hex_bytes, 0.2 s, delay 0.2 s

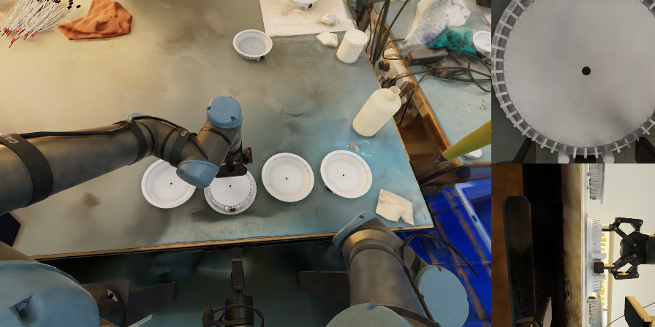R 6 724 50, -8 10 99, -1 -99 10, 68. L -23 710 309, 0 100 0, -99 0 -13, 87. Camera 731, 4 91 42, 100 -5 0

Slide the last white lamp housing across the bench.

8008008008008008003988558067EC80080080000E
